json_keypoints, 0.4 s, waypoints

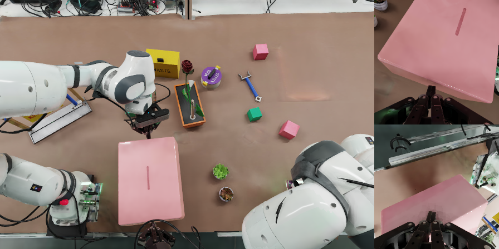R -147 146 185, 57 28 -77, 8 91 40, 0. L 191 185 176, -48 4 -88, -41 87 27, 0. Camera -77 22 1045, 34 0 -94, -1 -100 0
{"right": {"points": [-215.0, 112.3, 277.9, -147.6, 137.2, 181.2, -146.0, 155.5, 189.1]}, "left": {"points": [248.8, 180.0, 280.9, 187.3, 193.7, 178.3, 195.5, 176.3, 173.0]}}

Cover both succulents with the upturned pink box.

{"right": {"points": [-177.3, 70.1, 310.1, -103.4, 87.7, 216.6, -101.4, 106.3, 223.9]}, "left": {"points": [214.7, 124.4, 312.1, 144.3, 143.2, 216.2, 151.6, 125.5, 209.5]}}
